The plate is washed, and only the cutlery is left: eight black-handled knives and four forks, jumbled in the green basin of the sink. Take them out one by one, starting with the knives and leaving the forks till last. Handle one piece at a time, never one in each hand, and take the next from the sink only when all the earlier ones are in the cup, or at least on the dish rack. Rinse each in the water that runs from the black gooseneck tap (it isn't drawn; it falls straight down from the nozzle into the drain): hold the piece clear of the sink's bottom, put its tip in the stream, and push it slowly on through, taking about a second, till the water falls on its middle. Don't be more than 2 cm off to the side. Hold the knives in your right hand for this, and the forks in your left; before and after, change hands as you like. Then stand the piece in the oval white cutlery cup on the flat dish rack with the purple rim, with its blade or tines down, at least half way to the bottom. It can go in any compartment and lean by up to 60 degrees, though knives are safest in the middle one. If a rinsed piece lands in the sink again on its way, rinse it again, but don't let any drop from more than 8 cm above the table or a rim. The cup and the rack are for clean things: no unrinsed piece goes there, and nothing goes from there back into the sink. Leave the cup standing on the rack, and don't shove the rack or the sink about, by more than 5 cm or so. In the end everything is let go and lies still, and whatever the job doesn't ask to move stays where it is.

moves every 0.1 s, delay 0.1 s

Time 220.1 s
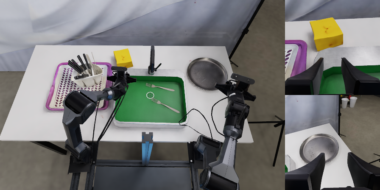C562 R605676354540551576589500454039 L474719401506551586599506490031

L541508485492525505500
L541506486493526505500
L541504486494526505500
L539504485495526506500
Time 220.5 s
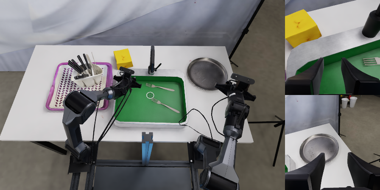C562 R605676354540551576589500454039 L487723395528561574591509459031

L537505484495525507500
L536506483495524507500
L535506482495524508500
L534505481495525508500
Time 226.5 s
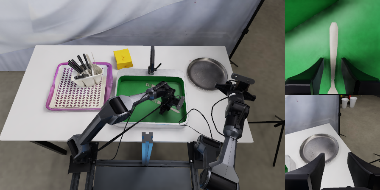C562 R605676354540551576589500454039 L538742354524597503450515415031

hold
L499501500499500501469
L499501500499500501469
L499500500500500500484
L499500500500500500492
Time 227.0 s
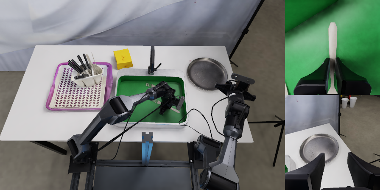C562 R605676354540551576589500454039 L538743354524597502450514414010

L499500500500500500492
L499500500500500500491
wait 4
L499492499
L498484499
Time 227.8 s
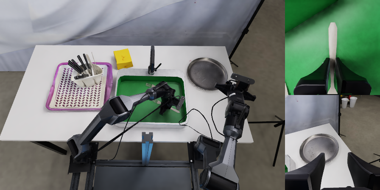C562 R605676354540551576589500454039 L538743354524597503450515415010

L497470499
L497458500501499500492
L499451507506495500492
L501448514511491500492
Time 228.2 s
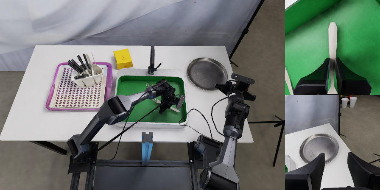C562 R605676354540551576589500454039 L537734353523597502451513414010

L501455521516486500492
L502461522519484500492
L503468523520482500492
L504470523520482499492
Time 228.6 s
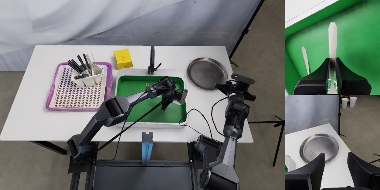C562 R605676354540551576589500454039 L537725359520596519462526411010

L505471524520482497492
L505474524520482496492
L505475523521482495492
L506477523521482494492
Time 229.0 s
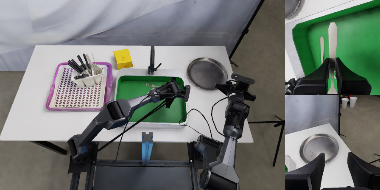C562 R605676354540551576589500454039 L538718365515590542479544413010

L507477523522483493492
L508476523522484492492
L508475522523485490492
L507475521523485490492
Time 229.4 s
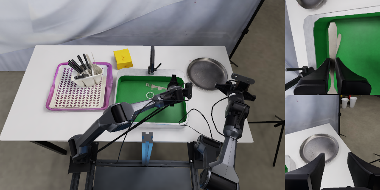C562 R605676354540551576589500454039 L540714371510578562496563422009

L508474520523487489492
L508474520524488488492
L506473519524489487492
L506472518525490486492
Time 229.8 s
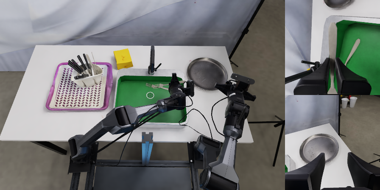C562 R605676354540551576589500454039 L542709377506560580513579440009

L503474516525491487492
L501477515525493487492
L501483510518496491492
L502486506511498494492
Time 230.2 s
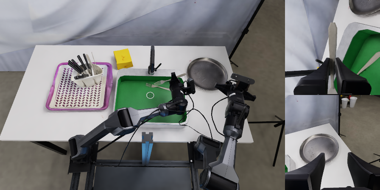C562 R605676354540551576589500454039 L542704383504538592527588462009

L503489502505500496492
L503490501504500497492
L503490500503500498492
L502490501503500498492
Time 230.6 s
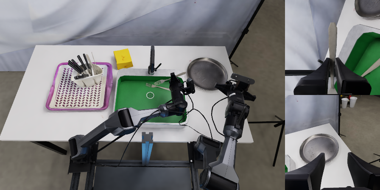C562 R605676354540551576589500454039 L542704384504534594530589466009

L502491500503500498492
L501492501
L501494500
L500496500
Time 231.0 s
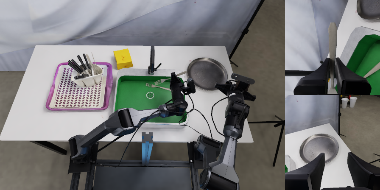C562 R605676354540551576589500454039 L543702384505532595531590468009

L500498500
hold
hold
hold
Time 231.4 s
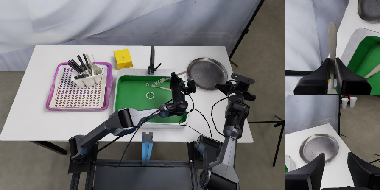C562 R605676354540551576589500454039 L543701384505531595531590469009

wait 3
L496501499
L492502498
L485505497
L481506496
L479507495
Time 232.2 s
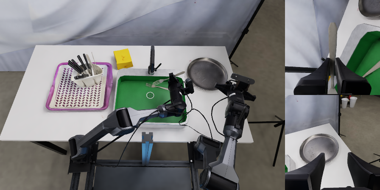C562 R605676354540551576589500454039 L540702383504531595531590469009

L478507495
L477507495
L477507495
L476507495
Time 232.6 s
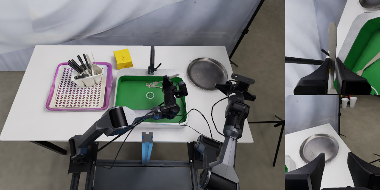C562 R605676354540551576589500454039 L531704380504531595531590469009

L476507495
L475508496
L474508496499500501492
L473508497
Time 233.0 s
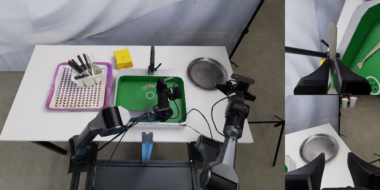C562 R605676354540551576589500454039 L525706378505531595531590469009

L473508497
L470511497498500500492
L468513497497500501492
L464520502490498502492
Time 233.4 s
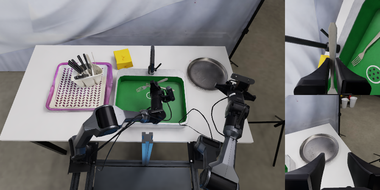C562 R605676354540551576589500454039 L516708376505532595530590468009

L463525506484496504492
L465529510479494504492
L466533510475494504492
L470532510474495501492
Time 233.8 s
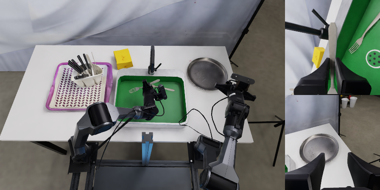C562 R605676354540551576589500454039 L505716378499549587529584453009

L474529511474496498492
L480522512476496492492
L484516512477496488492
L488508512480496483492
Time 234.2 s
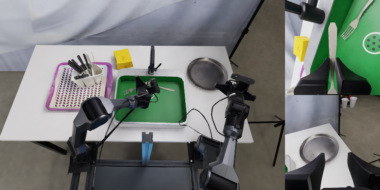C562 R605676354540551576589500454039 L497723381497568573535569437009

L490501512483495480492
L492494513487494478492
L494490515490494476492
L495485516494493475492
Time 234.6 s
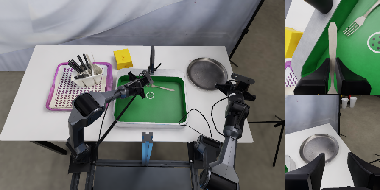C562 R605676354540551576589500454039 L492724385506580560552549430009

L495483518496493474492
L494481519498492475492
L492482518499491475492
L489482519501489476492
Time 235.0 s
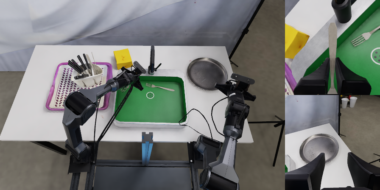C562 R605676354540551576589500454039 L490718392521579558569530434009

L487480520503488476492
L485479522505487477492
L483477523507487477492
L480476525508485479492
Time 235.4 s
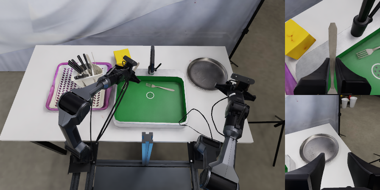C562 R605676354540551576589500454039 L486713398531571563582513445009

L477475526509484480492
L473474526511482482492
L470473526512481483492
L465473525513480485492
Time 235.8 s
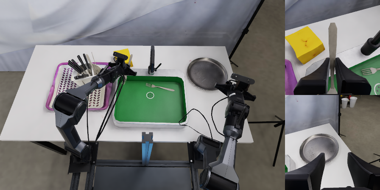C562 R605676354540551576589500454039 L478705407533557575592498462009

L462473525513479487492
L470480518510484492492
L467481517510483495492
L463481517511482496492
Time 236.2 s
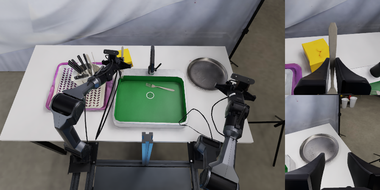C562 R605676354540551576589500454039 L471699413526546585597491476009

L466484514509484498492
L461483514510482498492
L458482514510480500492
L462485511509483500492
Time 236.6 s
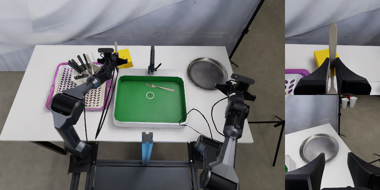C562 R605676354540551576589500454039 L463694417514537592599489490009

L458486510508481501492
L455485511508479502492
L462488509506482502492
L458487508506480503492
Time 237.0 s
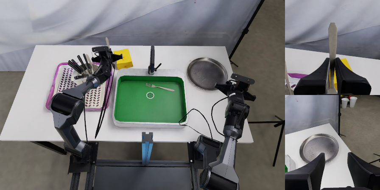C562 R605676354540551576589500454039 L452689421497529596599490506009

L454486508506477504492
L461489506505481504492
L459490503504480504492
L459492502503480505492
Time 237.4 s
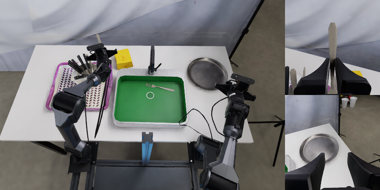C562 R605676354540551576589500454039 L442684423479523595597491524009

L463493501503482504492
L464495499502482504492
L467497498501483504492
L470498497500484504492
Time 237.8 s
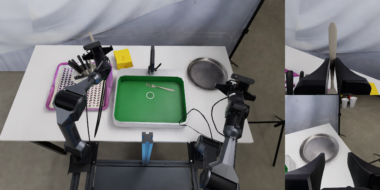C562 R605676354540551576589500454039 L433682424461518590591494540009

L473499497500486503492
L478500497500489502492
L480501496499490502492
L481502496499490502492
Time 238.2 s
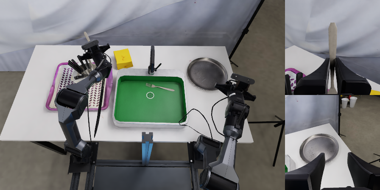C562 R605676354540551576589500454039 L428681424453517587587495548009

L480503495499490502492
L480503495499490502492
L480503495499490503492
L483502496499492502492
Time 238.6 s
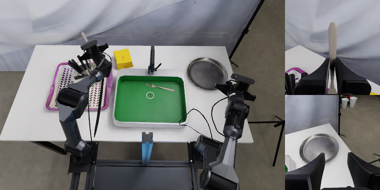C562 R605676354540551576589500454039 L425681424447516583584496554009

L486502496499493502492
L489502497499495501492
L490502497499495501492
L490503497499496501492
